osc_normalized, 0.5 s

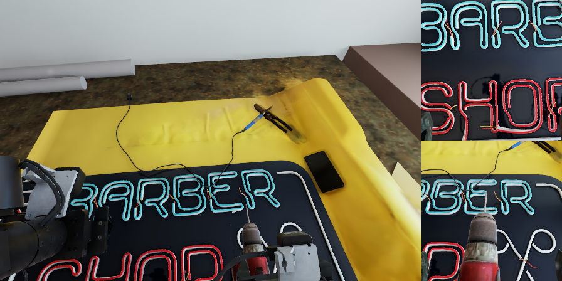R 196 -67 283, 83 -1 -55, 0 -100 2, 98. L 275 272 311, 48 0 -88, -2 -100 -2, 98. Camera 115 49 706, 65 -7 -76, -10 -99 0

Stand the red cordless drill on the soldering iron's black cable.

[-0.029, 0.115, -0.068, -0.004, -0.054, -0.014, -1.00, 0.000, 0.000, 0.000, 0.000, 0.000, 0.000, -1.00]
